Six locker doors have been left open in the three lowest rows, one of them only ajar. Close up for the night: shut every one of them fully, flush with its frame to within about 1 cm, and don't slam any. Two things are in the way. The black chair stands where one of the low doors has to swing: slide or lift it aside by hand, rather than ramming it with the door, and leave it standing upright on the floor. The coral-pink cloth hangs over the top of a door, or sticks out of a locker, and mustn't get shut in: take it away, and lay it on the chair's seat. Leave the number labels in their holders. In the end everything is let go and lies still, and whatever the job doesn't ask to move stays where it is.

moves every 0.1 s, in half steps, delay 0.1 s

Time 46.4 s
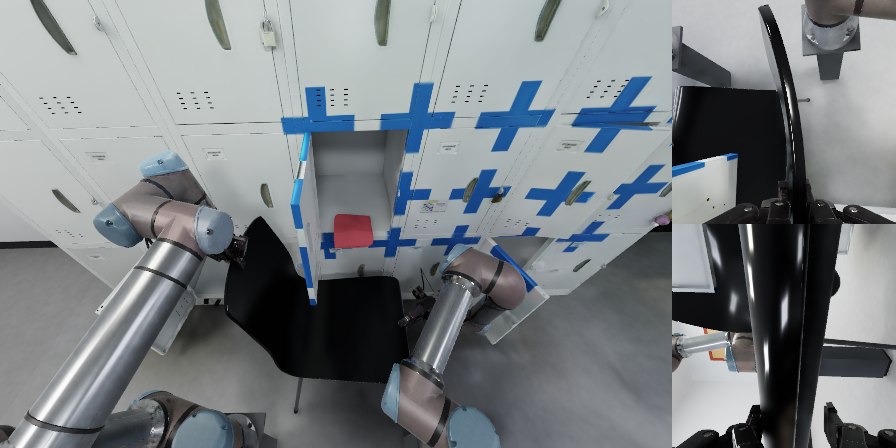C547 R554749345414498450497600500051 L434651351524597490403525503012

hold
L500498496
L500498496
L500498496
L500498496
R502500498498500500536 L500498496500500500540
R502500498498500500536 L500498496500500500540
R502500498498500500536 L500498496500500500540
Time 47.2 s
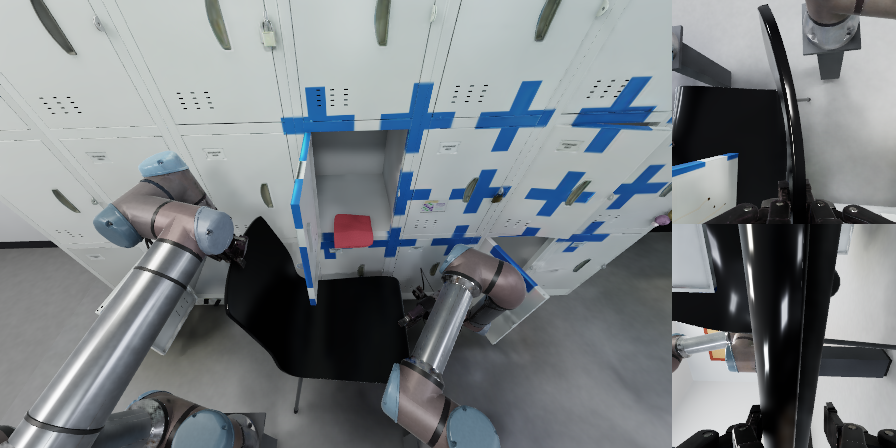C547 R554749345414497450497600500051 L434651351524596490403525503012

R502500498500500500536 L500498496500500500540
R502500500500500500533 L500498498500500500540
R502500500500500500517 L500498498500500500540
L500498498500500500536
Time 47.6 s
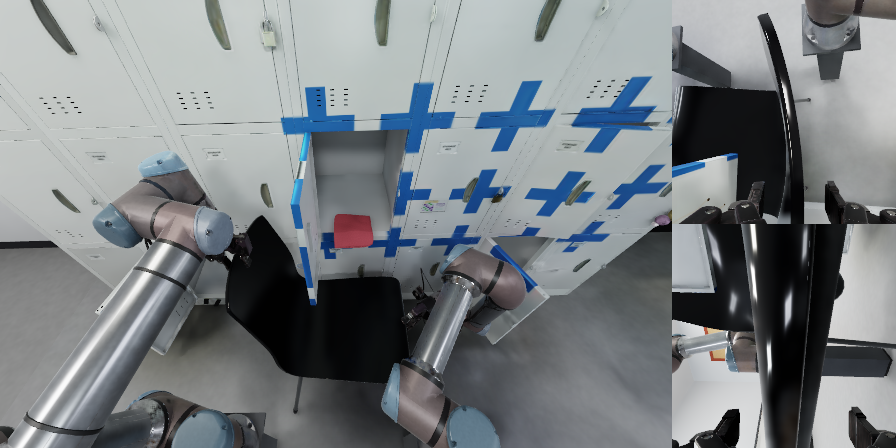C547 R554749345414497450497600500086 L434651351524597490403525503052

L502498500500500500536
L502500500500500500526
L502500500500500500511
hold
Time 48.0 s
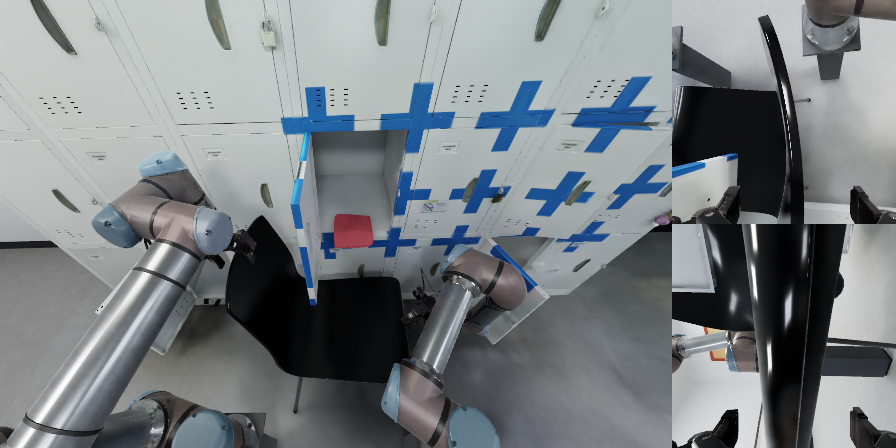C547 R554749345414497450497600500087 L434650350524597490403525503088

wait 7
R510500499 L498496500
R522500498 L496490500
R534502498 L494484501
R544502497 L494480501
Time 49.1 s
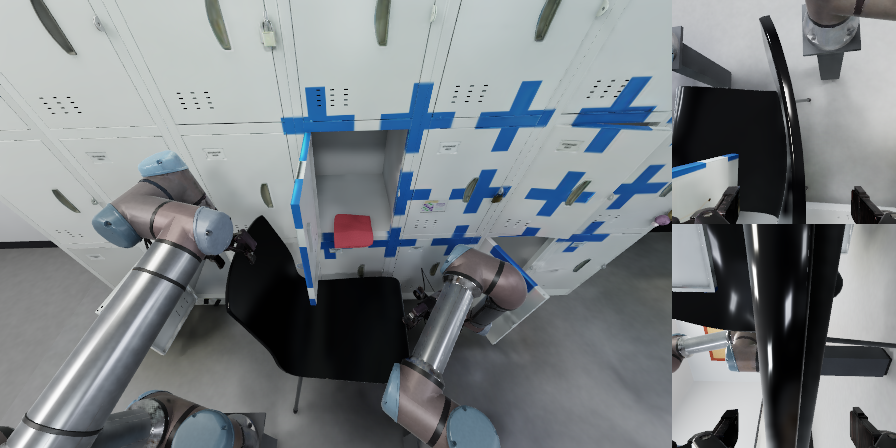C547 R555749345414497450497600500087 L434650350524597490403525503088

R548502497 L492478501
R550502499 L492478501
R550502499 L492476501
R550502499 L492476501
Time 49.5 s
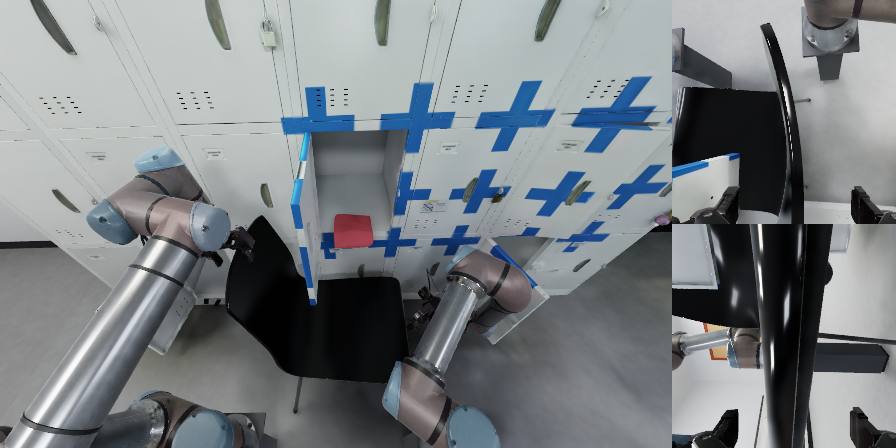C547 R561750345414497450497600500087 L433647350524597490403525503088

R540502498 L494482501
R536468496502510496500 L490468501
R531434493501520492500 L486454502
R521422494501524490500 L486452502500500500460
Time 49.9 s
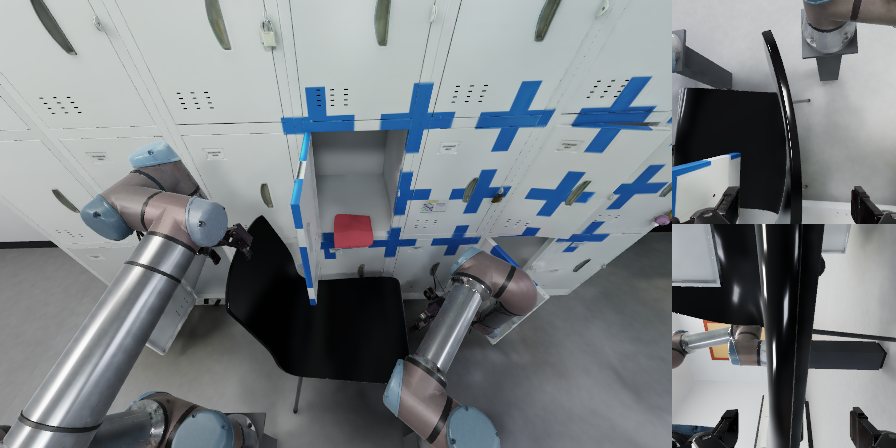C547 R566748344413498451497600500087 L432644350524597490403525503088

R514422497503524490500 L486456502500500500460
R504432500503522492500 L488464501500500500460
R498440502503520492500 L490470501
R496446502501518494500 L492474501500500500472
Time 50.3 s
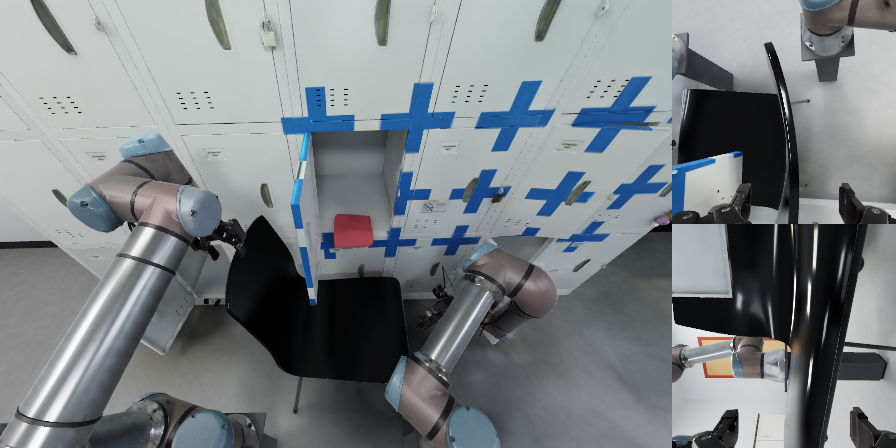C547 R568740344409501459501600501087 L431639350524596490403525504064

R494452503501518494500 L492476501500500500488
R492454503501516494500 L492478501500500500460
R490454505501516494500 L492480501500500500460
R489454505501516494500 L494480501500500500460
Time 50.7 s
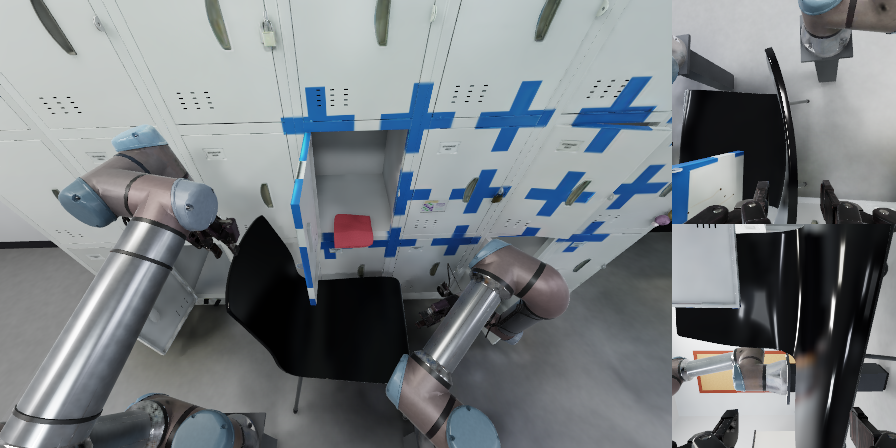C547 R567734344406504466504600501087 L430636351524596490403525504044

R489454505501516494500 L494480501500500500460
R489456505501516494500 L494482501500500500471
R489458505501514494500 L494482501500500500487
R490462505501514494500 L494484501500500500495
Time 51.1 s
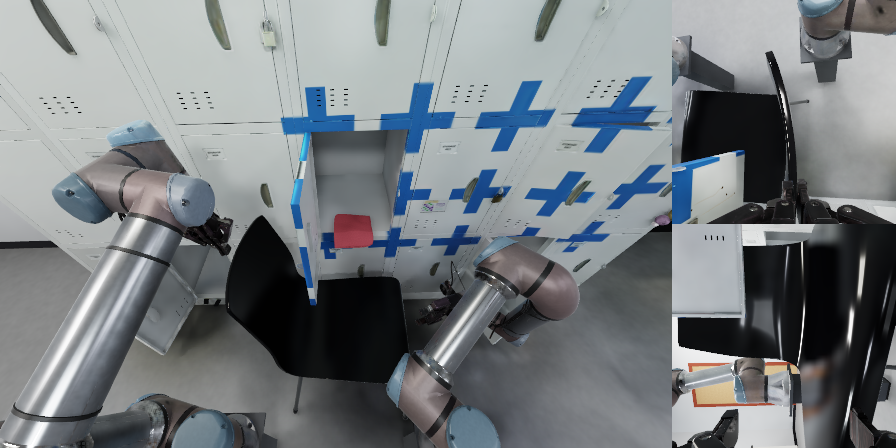C547 R566728345404506473506600501087 L430634351524596490403525504004

R490466503502512496500 L494486501
R490468503502510496500 L496488500
R490472503502510496500 L496490500
R490474503502508496500 L496492500
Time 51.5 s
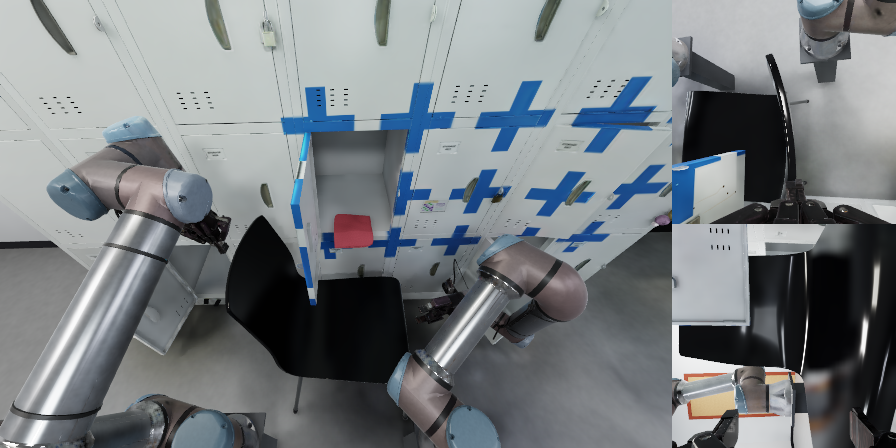C547 R564724345403508477508600501087 L429633351525596490403525504000

R492476503502508496500 L496492500
R492478503502506498500 L496494500
R494480503502506498500 L496494500
R494482503502506498500 L496494500
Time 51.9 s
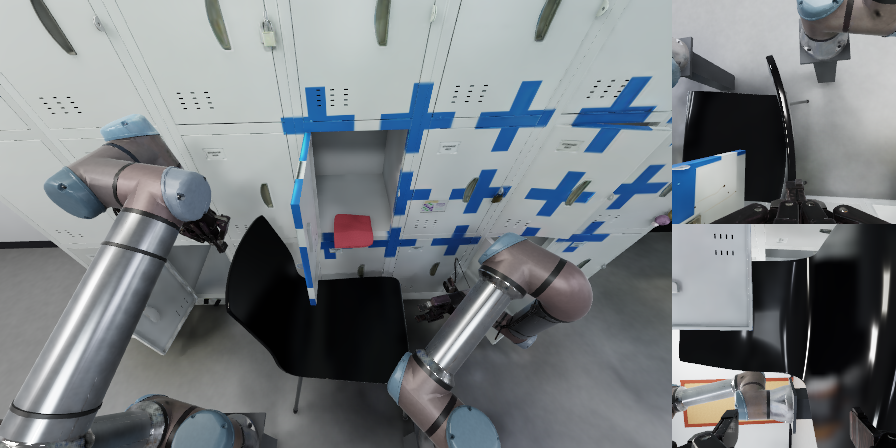C547 R563722345403509479509600501087 L429632351525596490403525504000

R494484503502506498500 L498494500
R494486503 L498494500
R496488502 L498496500
R496488502500504498500 L498496500
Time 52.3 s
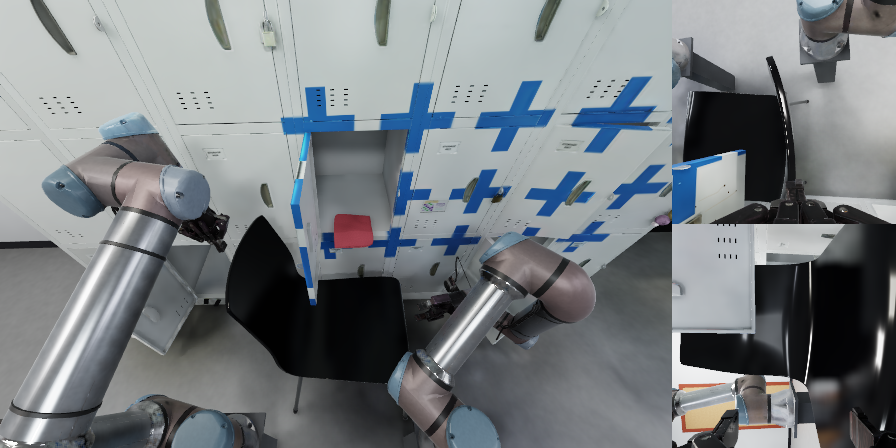C547 R563720345402510482510600502087 L429631351525596490403525504000

R496490502 L498496500
R496490502 L498496500
R496492502500504498500 L498498500
R498492502 L498498500
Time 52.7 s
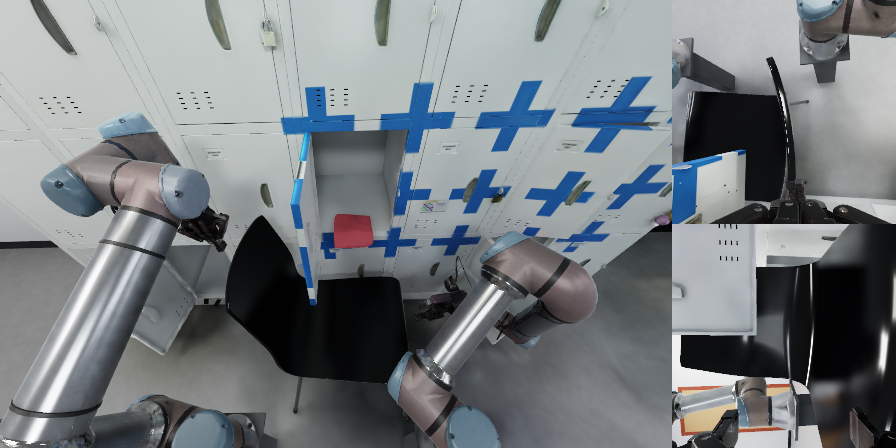C547 R562718346402510483510599501087 L429630351525596490403525504000

R498492502
R498490502502504498500 L498498500
R496490502
R496490502
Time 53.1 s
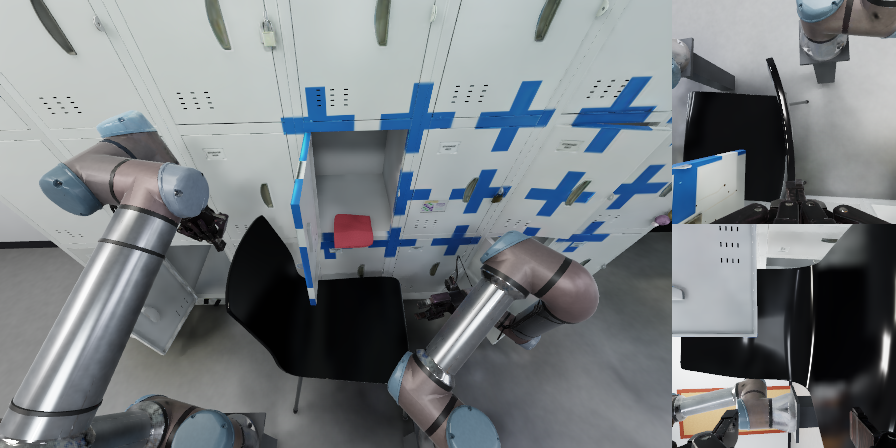C547 R562718346402511484511599501087 L428630351524596490403525504000

R496492502 L500498500
R496492502500504498500
R498494500
R498494500
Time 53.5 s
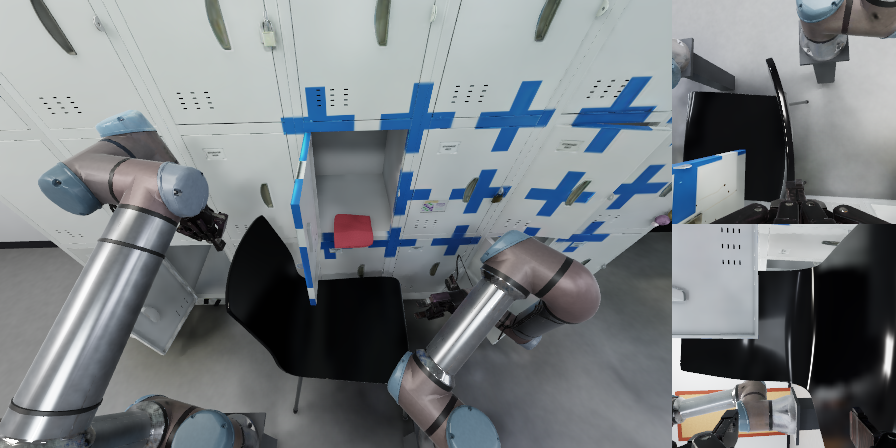C547 R562717346402511485511599501087 L428630351524596490403525504000

hold
hold
hold
R496498504
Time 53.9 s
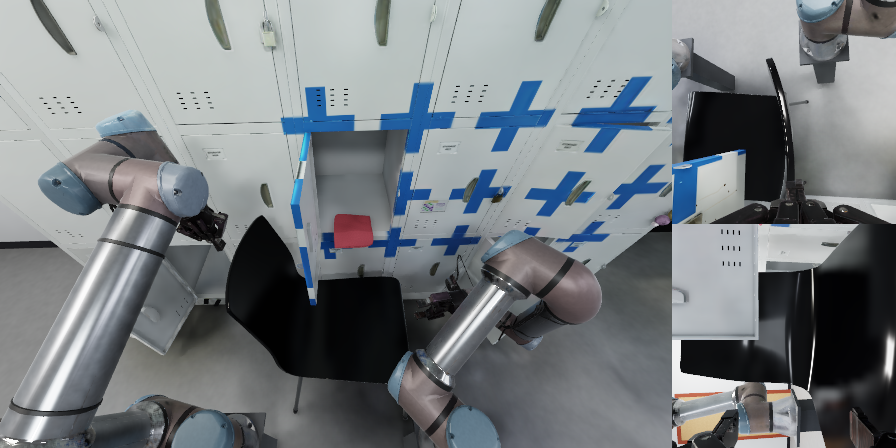C547 R562716346402512486512599501087 L428630351524596490403525504000

R489492513502504502500
R477486529502510504500
R461476547501514508500
R445466564501522510500
R430456582499528512500
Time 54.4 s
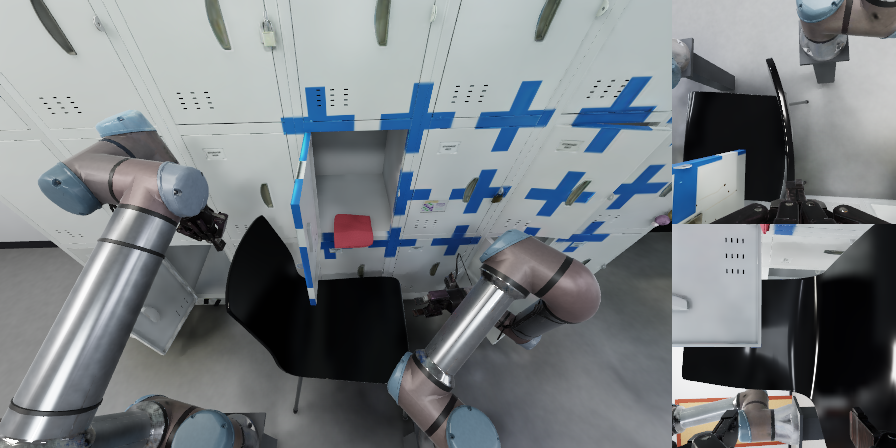C547 R558714350401510490510600501087 L428630351524596490403525504000

R418448599500534514500
R410444612500538514500
R405442623498544514500
R402442631496548515500
